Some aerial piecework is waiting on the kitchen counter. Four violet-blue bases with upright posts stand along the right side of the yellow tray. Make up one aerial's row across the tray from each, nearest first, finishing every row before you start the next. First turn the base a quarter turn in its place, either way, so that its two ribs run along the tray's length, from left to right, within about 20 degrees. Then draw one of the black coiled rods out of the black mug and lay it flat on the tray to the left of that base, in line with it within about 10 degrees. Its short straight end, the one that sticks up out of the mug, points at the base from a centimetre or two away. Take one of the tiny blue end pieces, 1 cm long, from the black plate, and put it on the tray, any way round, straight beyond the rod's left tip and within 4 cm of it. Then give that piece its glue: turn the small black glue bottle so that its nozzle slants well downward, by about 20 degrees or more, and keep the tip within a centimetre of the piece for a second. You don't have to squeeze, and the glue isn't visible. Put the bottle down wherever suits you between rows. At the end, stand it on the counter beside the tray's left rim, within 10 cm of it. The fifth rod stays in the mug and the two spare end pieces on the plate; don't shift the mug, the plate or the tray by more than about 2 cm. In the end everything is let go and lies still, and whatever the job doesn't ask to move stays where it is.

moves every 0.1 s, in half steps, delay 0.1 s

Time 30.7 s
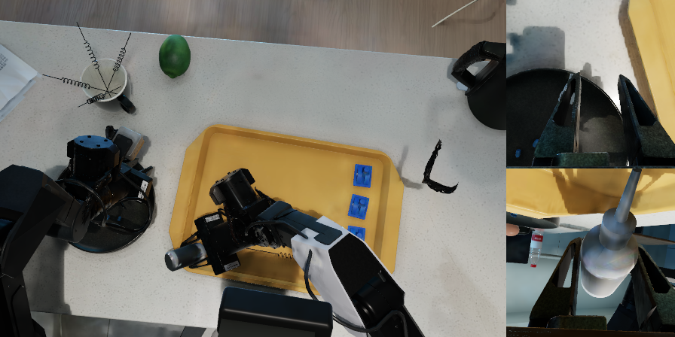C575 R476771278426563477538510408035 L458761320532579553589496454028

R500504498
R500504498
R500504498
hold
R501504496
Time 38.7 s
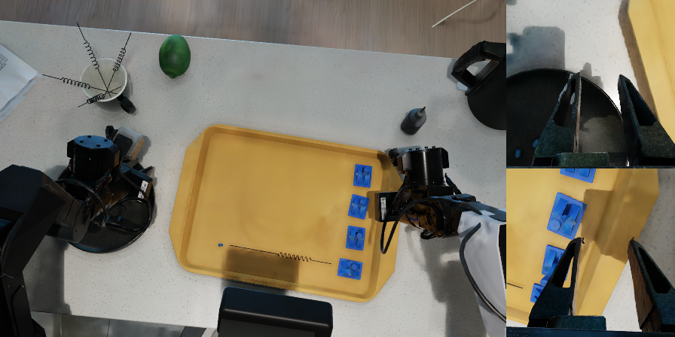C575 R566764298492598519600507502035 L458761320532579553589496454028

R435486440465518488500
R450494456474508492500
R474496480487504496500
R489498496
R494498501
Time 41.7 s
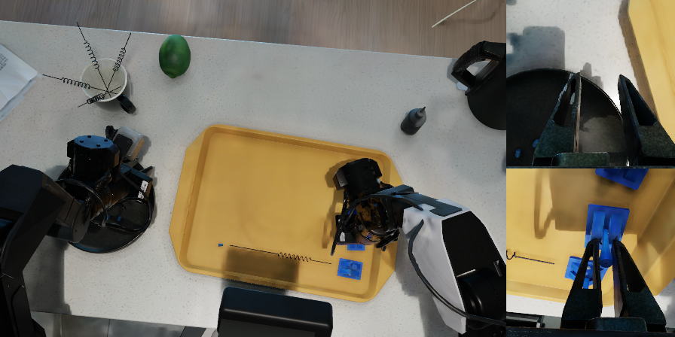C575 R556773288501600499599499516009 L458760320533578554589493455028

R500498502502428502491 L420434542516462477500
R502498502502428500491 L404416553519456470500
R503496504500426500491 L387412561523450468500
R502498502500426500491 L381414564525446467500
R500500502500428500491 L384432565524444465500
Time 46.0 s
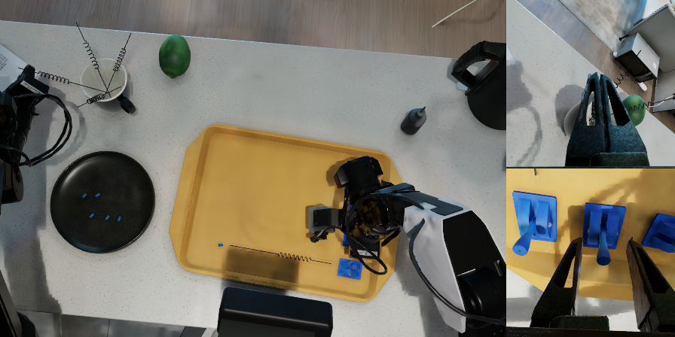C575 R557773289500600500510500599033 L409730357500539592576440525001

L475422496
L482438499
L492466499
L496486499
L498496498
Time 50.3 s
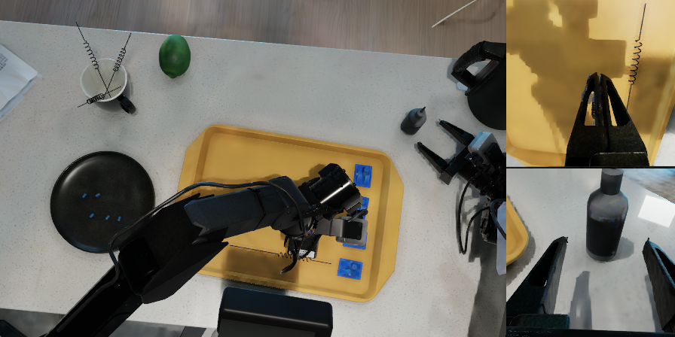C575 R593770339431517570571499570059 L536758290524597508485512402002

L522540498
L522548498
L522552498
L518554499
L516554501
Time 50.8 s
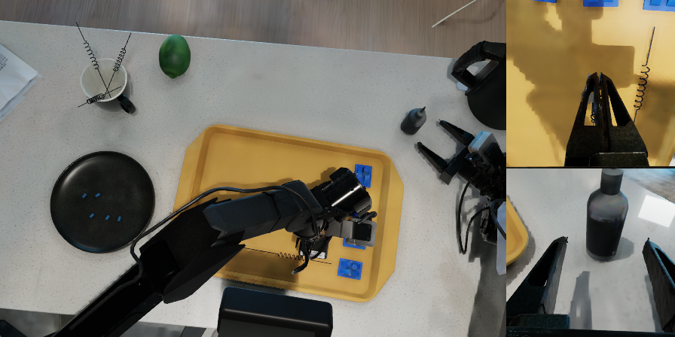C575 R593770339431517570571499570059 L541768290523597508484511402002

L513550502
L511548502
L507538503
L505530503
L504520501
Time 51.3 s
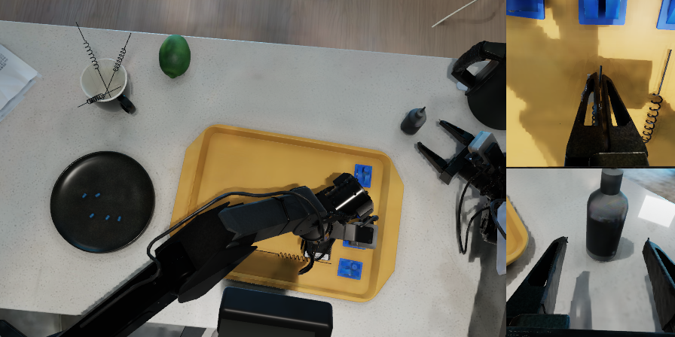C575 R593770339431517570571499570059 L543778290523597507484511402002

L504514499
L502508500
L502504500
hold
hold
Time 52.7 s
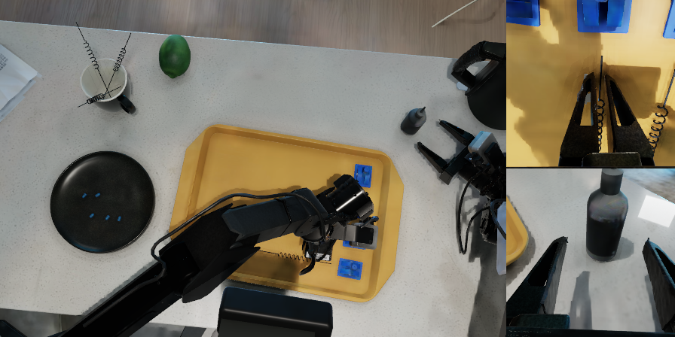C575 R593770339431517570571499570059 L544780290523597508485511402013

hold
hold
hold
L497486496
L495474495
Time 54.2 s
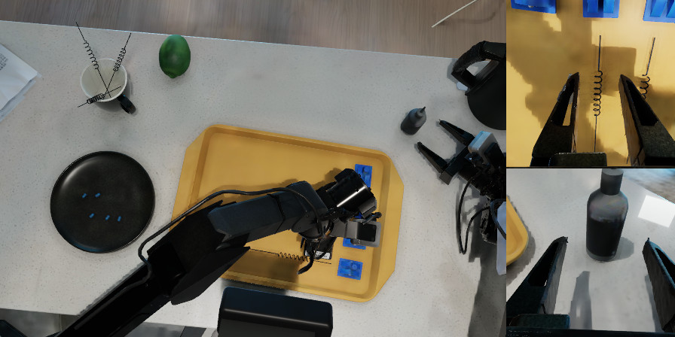C575 R593770339431517570571499570059 L542767289524597507484511402029

hold
L470502503498492502500
L438504507496484503500
L394502511495474505500
L369498517495466507500
L350500514493464507500
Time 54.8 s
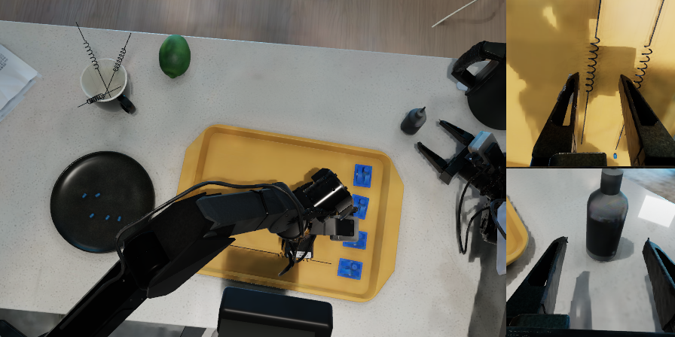C575 R593770339431517570571499570059 L526768291520598508500508400029

L348502513493464507500
L344504511493462507493
L346502511493462507493
L346502511493462507495
L348502513493462507500
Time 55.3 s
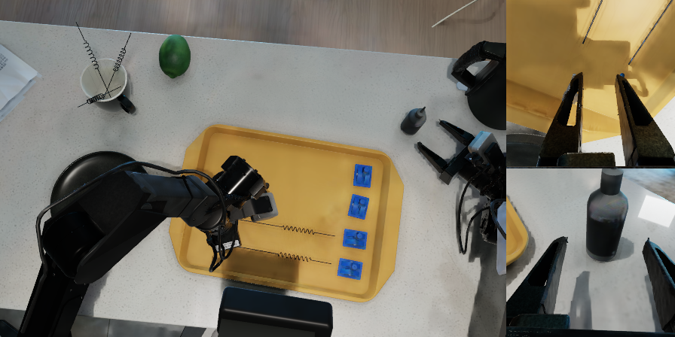C575 R593770339431517570571499570059 L490770294511599507531503405023

L348502511493462507500
L348502511493462507500
L348502511495460507500
L348502513495460507500
L355502509495462507500
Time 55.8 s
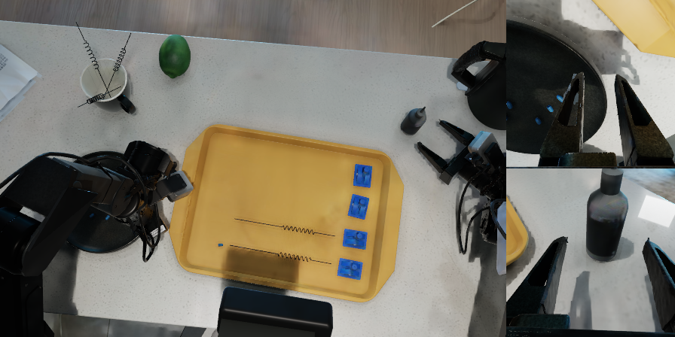C575 R593770339431517570571499570059 L453771296504600503559500420023

L362502510495464507500
L394502509497472505500
L420500508496478503500
L462500503498490500500
L487500504
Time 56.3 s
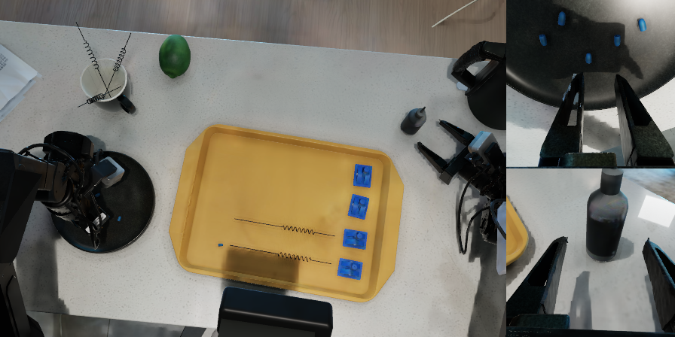C575 R593770339431517570571499570059 L430771298500600501575501434023

hold
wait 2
R492504510 L500512500500500500493
R481508520 L502522500500502500493
R469512530500498500491 L502532500
R457518534498496502491 L504536499
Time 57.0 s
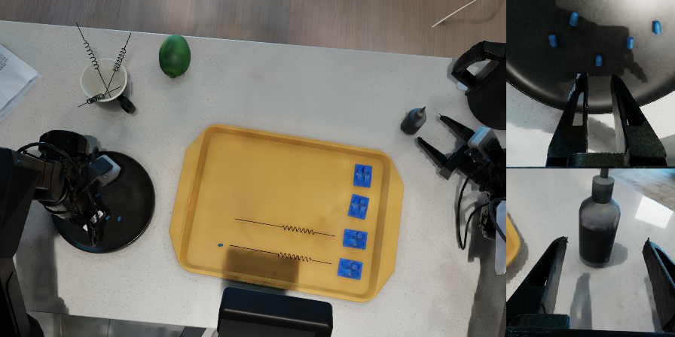C575 R591769343431517571572499570056 L430774299500600502575501434017

R461516531498498502494 L502534498
R466512528 L502530498
R475508521 L499520496
R482506511 L499512496
R490506504500500500471 L499506496500500500484
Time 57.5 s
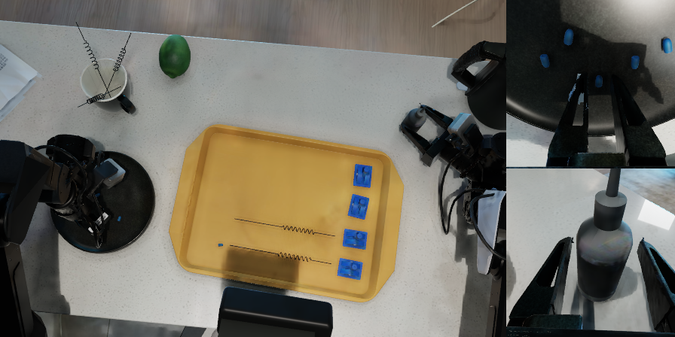C575 R584771349431517570571499570051 L430780300500600502575501433016

R496504501500500500471 L499506496498500500484
R496504501500500500484 L503506491496500499495
R496504499500498500488 L503506491
R496504499500498500488 L503506491
R498504500498500500488 L503506491
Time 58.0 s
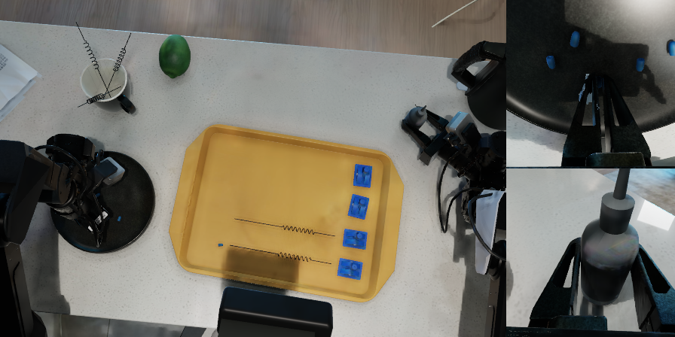C575 R584771349431517570571499570034 L430780300499600503575503434004

R498504500 L503506491
R498504498 L503506491
R498490498 L503496493
R498478498 L503484493
R500470498 L501468496
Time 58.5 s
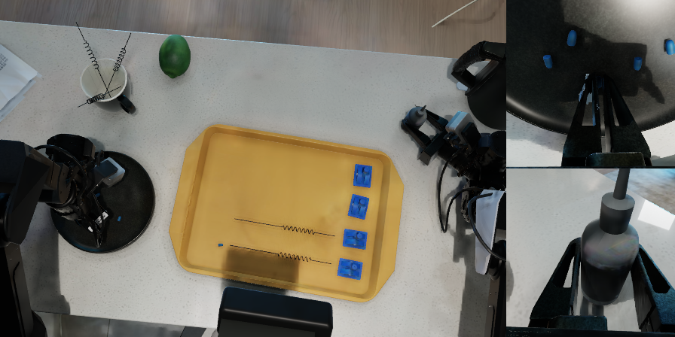C575 R584771348431518570571500570034 L430779298500600500575500433004

R500464502 L499456504
R503470506 L500458512
R503482504 L500468510
R502492502 L499482504
R502492502 L499490504
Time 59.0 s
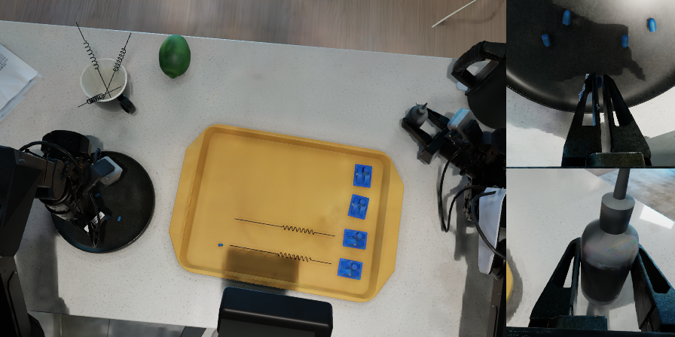C575 R584768348431518570571501570034 L430773298500600499575500433004

R503492504 L499496504
R503492504 L499496504
R502492502 L499496504
R502494502 L499496504
R502494502 L498498502
L500498502
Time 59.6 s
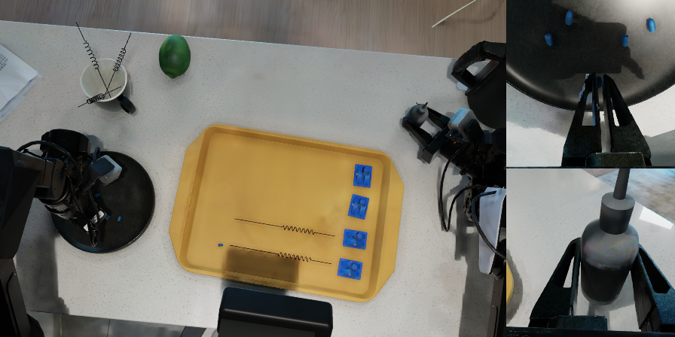C575 R584767349431517570571500570034 L430772299500600500575500433004

L500500500
hold
L531500501
L563498499
L609496499
L634494499
L654490499502506498497
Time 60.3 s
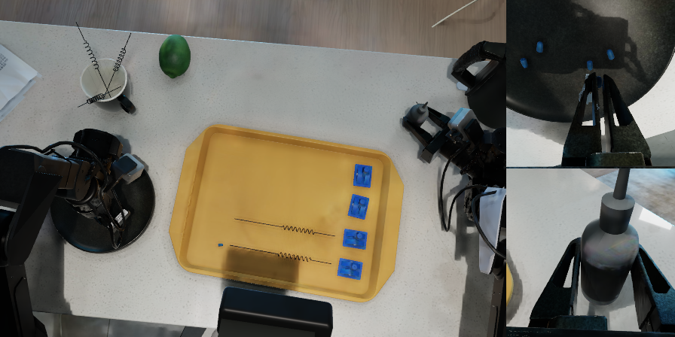C575 R584767349431517570571500570034 L448770299500600501576501435004

L658490497500506500497
L658498499500508498497
L656508499500506498497
L631528497
L613546496
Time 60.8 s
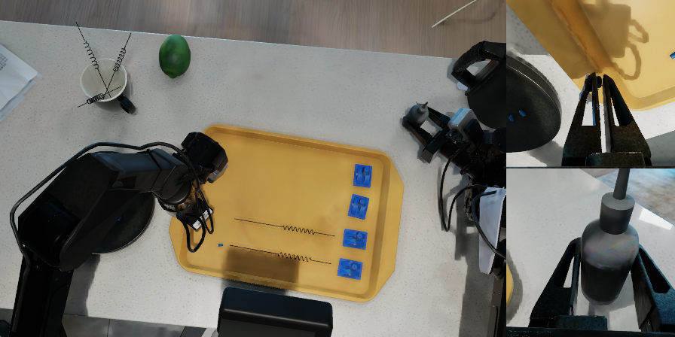C575 R584767349431517570571500570034 L485770299501600501575500434004

L568554496
L536554498
L512538498
L504522501
L500510500502500500514
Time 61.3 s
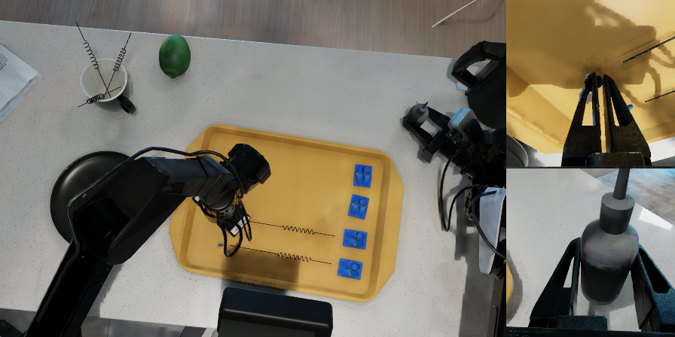C575 R584767349431517570571500570034 L494780298501600500575500433004

L500504500502500500513
L498504498500500502509
hold
hold
hold
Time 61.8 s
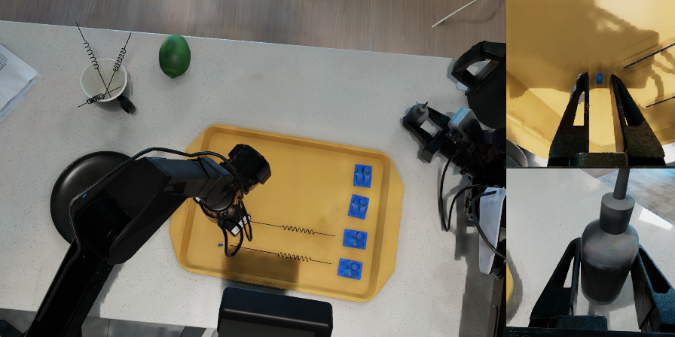C575 R584767349431517570571500570034 L494780299501600501575500434016

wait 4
R472494489486500500490 L495480507
R444486479474502503490 L492460514
R400470465458502505490 L476448539500500498513
R374464451448502507490 L462446563502500498513
R359462439443500508490 L444464583502498498507
R358468434443500508490 L437482590
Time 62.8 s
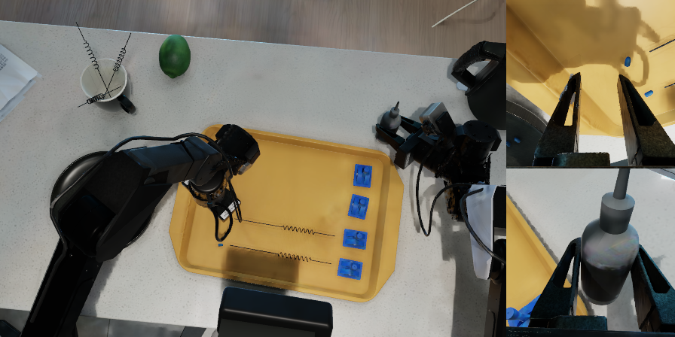C575 R563763340433540563574528561034 L487771308500600500573500432028

R359474427443502508490 L444494577
R361480425445502508490 L457500558
R362484421445500508490 L480502526
R364486418445500508490 L495502509
R367490416442500506490
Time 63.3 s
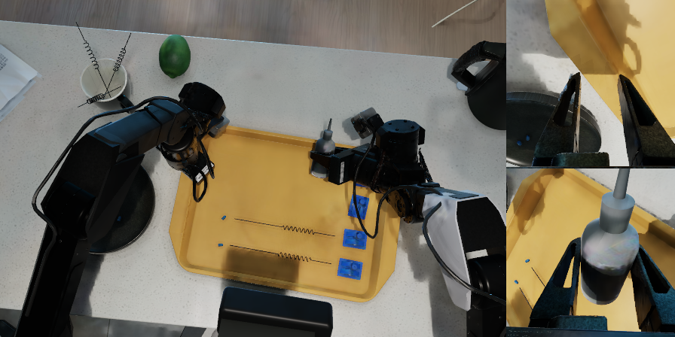C575 R531760322432563538573559534034 L478770320500600502575501434028

R367494416442500506490
R373500411438502507490
R374506406435502509490
R385520400430500508490
R393526401428500509490
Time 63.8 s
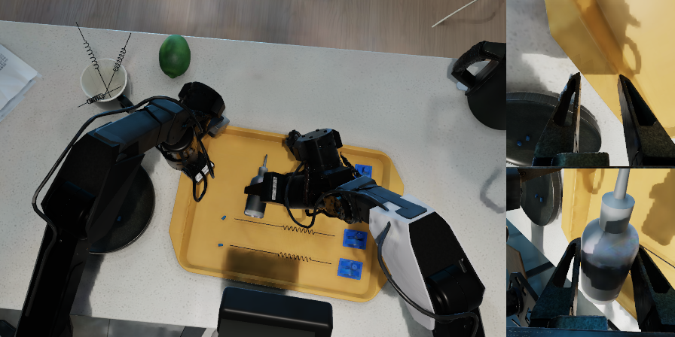C575 R501759300428569504569572492034 L478770320501600501575500434028

R415532409428502507490
R432538416430502506490
R459542438444502506490
R476544456458502503490
R490536475478502500490
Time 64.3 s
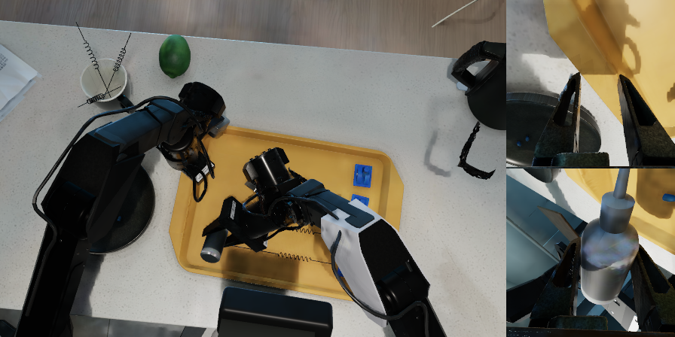C575 R487768283423558471564561452034 L478770320501600501575500434028

R496524490492500501490
R498508498
R500504498
R500504498
hold
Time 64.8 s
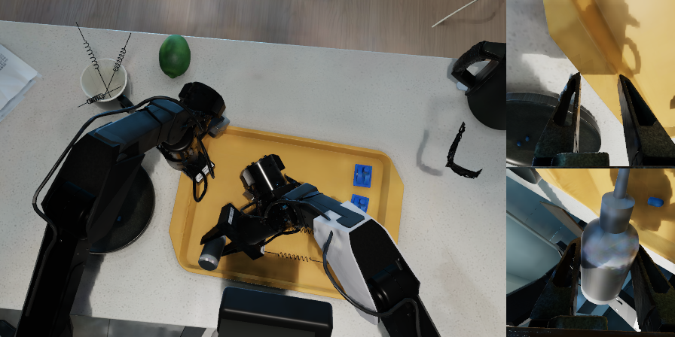C575 R487770282423556469563559450034 L478770320501600501575500434028

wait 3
R498504500
R498508500
R498510500
R498510500
R498504500
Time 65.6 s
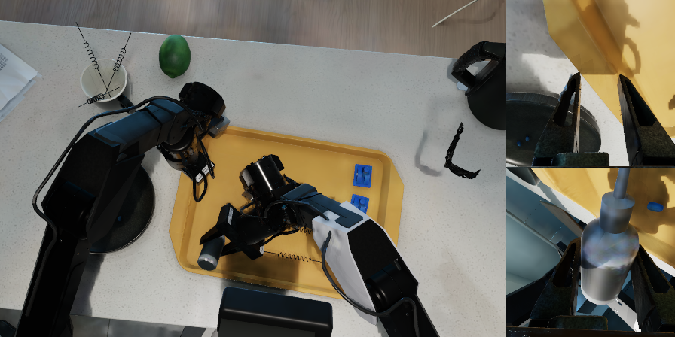C575 R486771282423556469563559450034 L478770320501600501575500434028

hold
hold
hold
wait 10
R505486505508498499490
R511470506516498497490
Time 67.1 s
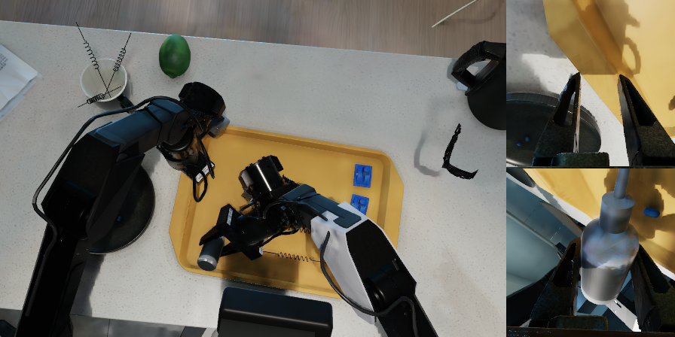C575 R486772282423556469563560451034 L478770320501600501575500434028

R533454525536498496490
R554448539550496495490
R581452557560496496490
R604462571566498492490
R619474578563500491490
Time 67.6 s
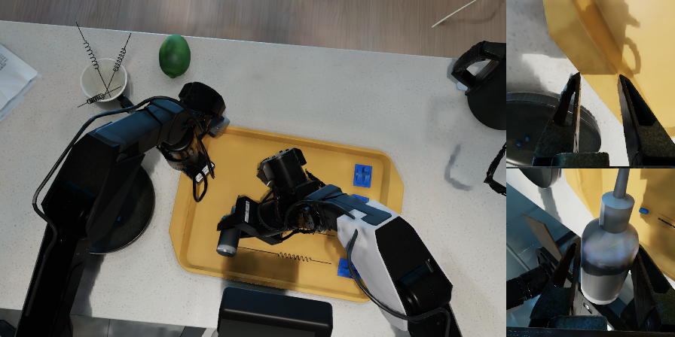C575 R500762292427568494568572485034 L478770320501600501575500434028

R623478578558498494490
R626484579554498495490
R628488581552500493490
R628490581552502493490
R628492581550500495490
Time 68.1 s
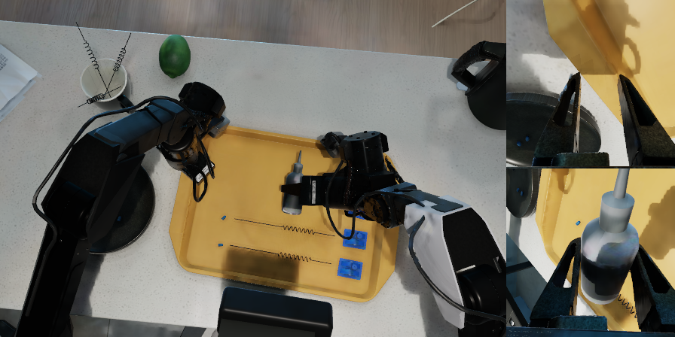C575 R529758311430567525571566524034 L478770320501600501575500434028

R630498581550500495490
R630502583550500493490
R630508581552500493490
R630516579554500493490
R628518579560500494490
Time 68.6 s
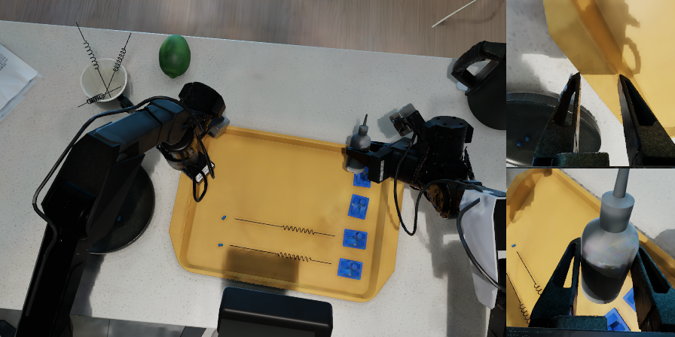C575 R559756331431551551572544554034 L478770320501600501575500434028

R625522577564500493490
R611534566563500491490
R597542556563498491490
R565552537548498494490
R545560523536500496490
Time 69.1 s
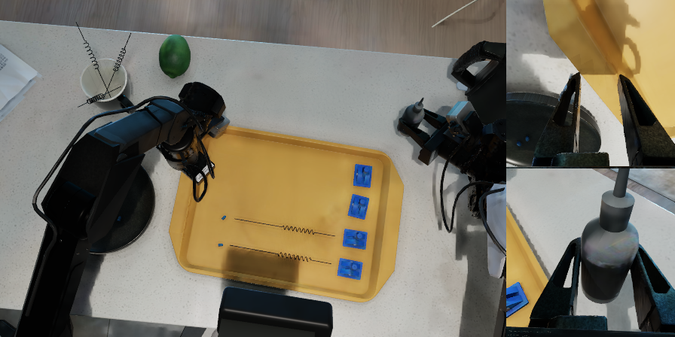C575 R583763346431523569571506570034 L478770320501600501575500434028

R522556508518500499490
R509546503508500499490
R503524504
R501510504
R500508502500500500526
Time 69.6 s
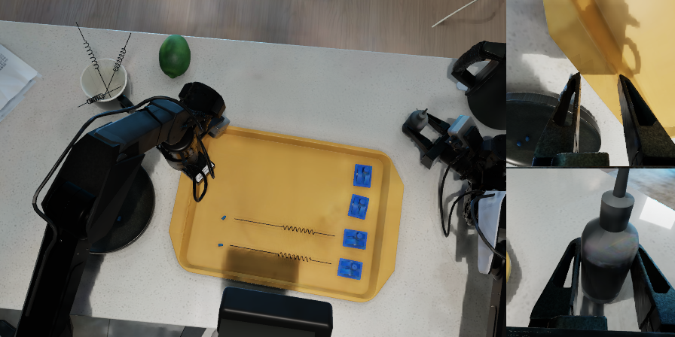C575 R585772347430517570571500571034 L478770320501600501575500434028

R500504502500500500526
R502502502500502500518
R502504500
R500504498
hold
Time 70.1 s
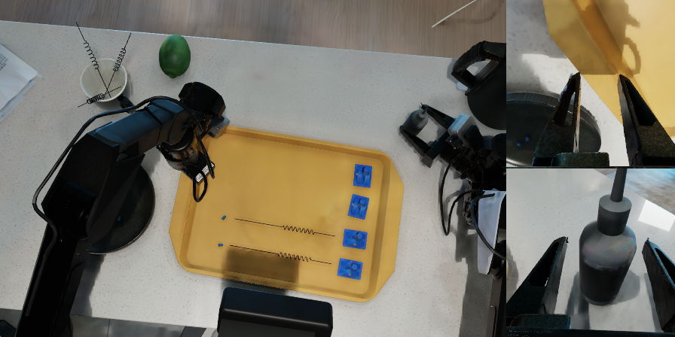C575 R585771348430516570571499571058 L478770320501600501575500434028

hold
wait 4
R514498485498500498500
R527494471496502499500
R537490457483510493500
R538480449474516488500
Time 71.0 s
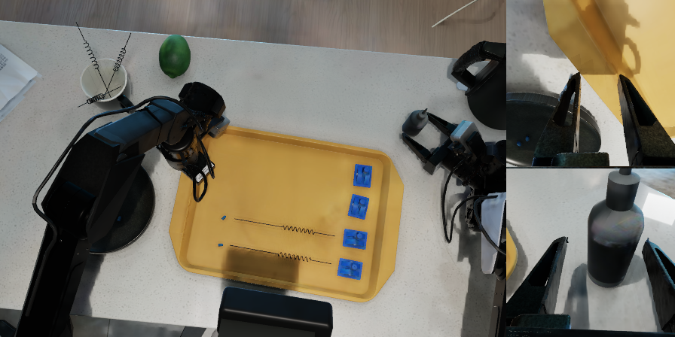C575 R588773342433522571573502569058 L478770320501600501575500434028

R510472443456524483500
R488474441444530479500
R456470437438530481475
R432468437438528481475
R418468435438528481486
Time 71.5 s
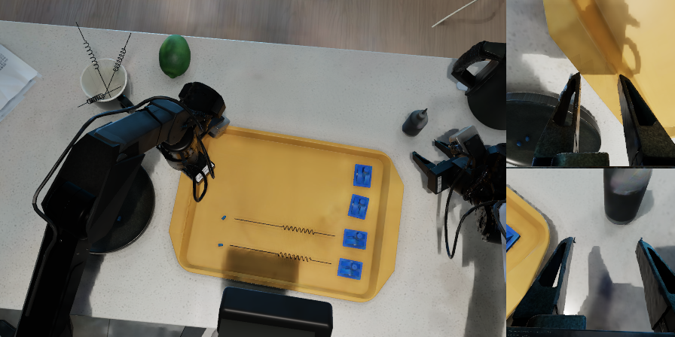C575 R587770328461567564591515540036 L478770320501600501575500434028

R412470436437528479500
R404470438437528479500
R400468442440526480500
R407470445444524481500
R416474450448524481500
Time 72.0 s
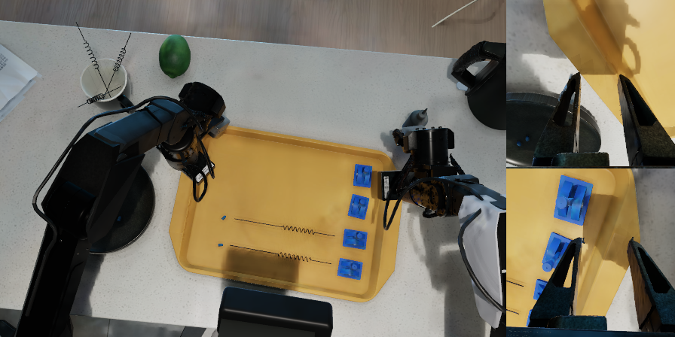C575 R568764311491597523600509502035 L478770320501600501575500434028

R438486460459516485500
R453492474470510491500
R478496490485506495500
R492498499
R496498501
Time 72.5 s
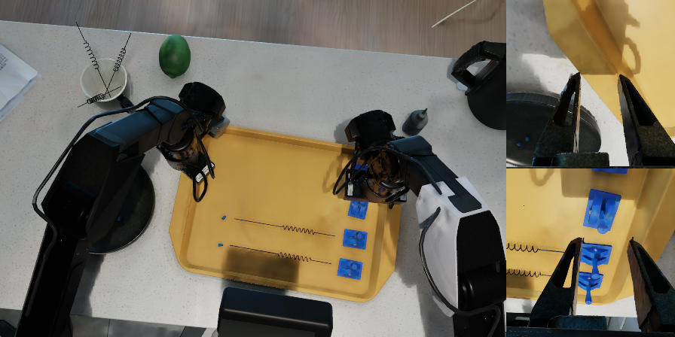C575 R559763304500600500600500491035 L478770320501600501575500434028

R496498501
R496498501
hold
hold
hold
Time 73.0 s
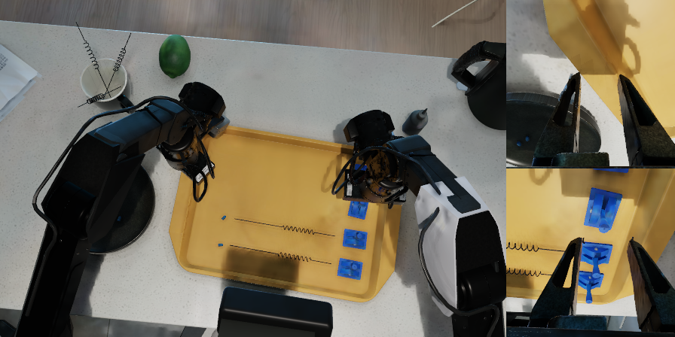C575 R558762304500600500600500491035 L478770320501600501575500434028

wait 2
R502512500500500500491
R502524498500500500491
R504538497500498500495
R505546495
R503542495
R506536497
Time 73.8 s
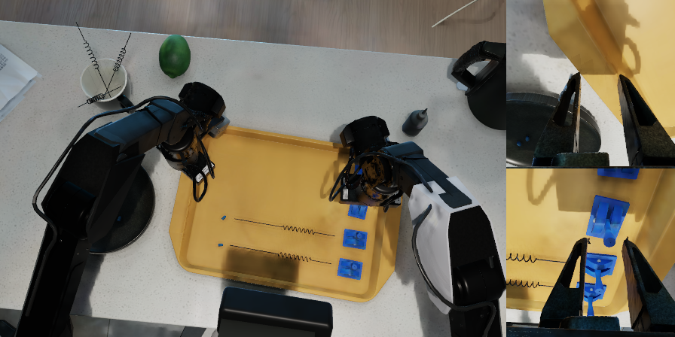C575 R558770304500600501600500492026 L478770320501600501575500434028

R506526499
R506518499
R506508499500502502474
R506502501500500502474
R506498501500500500487
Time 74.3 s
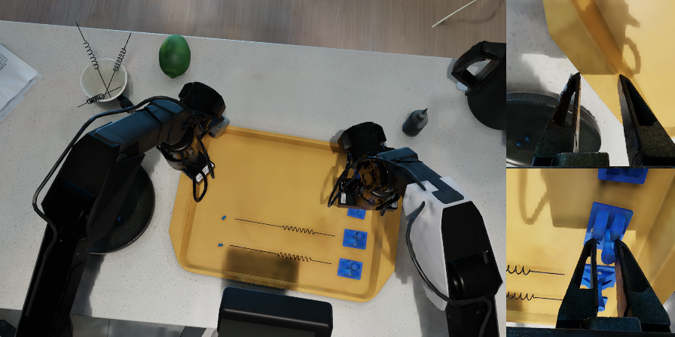C575 R558774304500600501600500492009 L478770320501600501575500434028

R506498501500500500491
R504498501500502500491
R504496501500502500491
R504496501500484500491
R504496501500470500491
R502496502500454500491 L487486519510500490500
R502494502500442500491 L476472537521502480500
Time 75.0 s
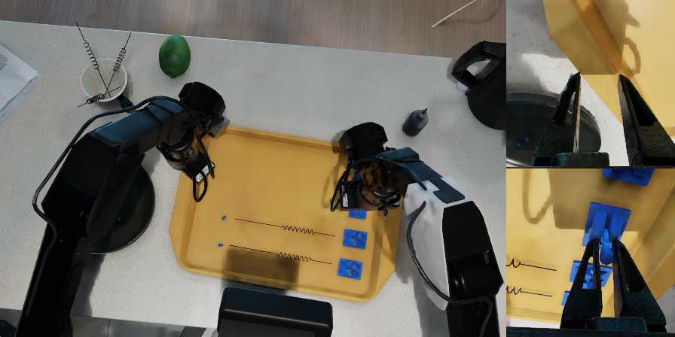C575 R558774303501600500599499514009 L479770321504600503573499432028

R501496504500436500491 L452446561535502467500
R500498502500432502491 L439428580543502458500
R500498502500432502491 L426418588547500455500
R502498502500434500491 L421418591549500455500
R502500502500432500491 L420420589549502455500
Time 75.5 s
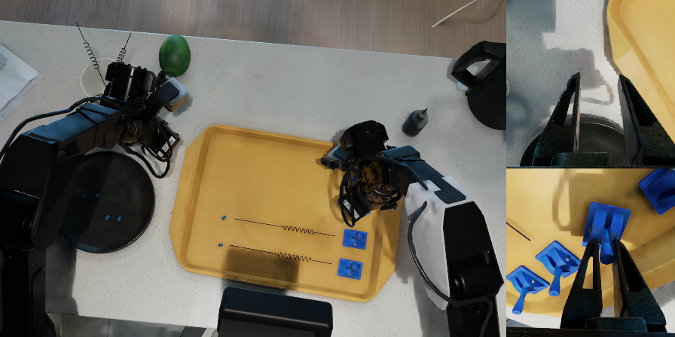C575 R558773303500600500571500570009 L467754340540584535569497428028

R500500502500432500491 L420422589549502455500
R500500502500434500491 L425430590547500455500
R500500502500436502491 L429438592547502455500
R500502500500444502491 L444466585535502465500
R500504502500452500491 L455488579526500475500
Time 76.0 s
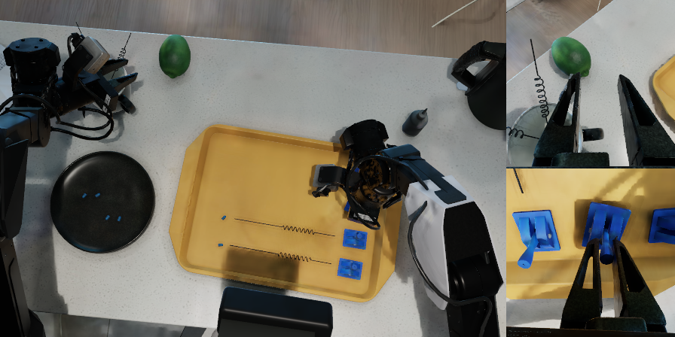C575 R558773304500600500518500598009 L452736361569543558565500424028

R500504502500466500491 L478498559516500485500
R500506502500478500491 L489508541509500494500
R500502502500490500525 L498506521
R500500502500498500525 L497500509
R502500502502500500519 L498496502
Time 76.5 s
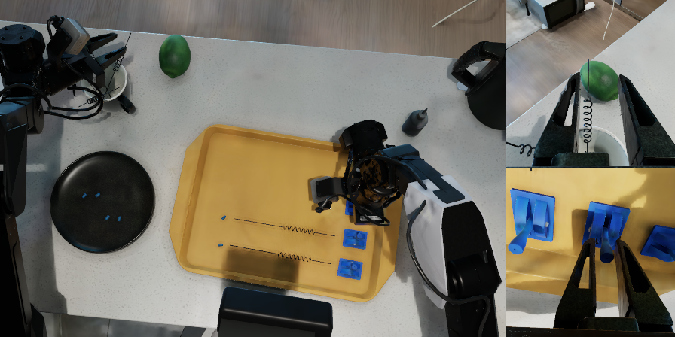C575 R558773304500600500499500600030 L450737370572534561564501424028

L498496502
hold
hold
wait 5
L503512508502502500500
L511524516504502497500
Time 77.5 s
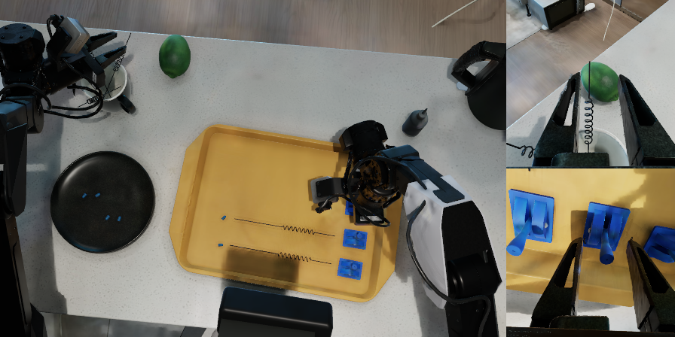C575 R558774304500600500499500600033 L450736371572533561564501423028

L516540520501502496490
L518546519501504496490
L517534515502502498494
L512524510
L509512505500500500482
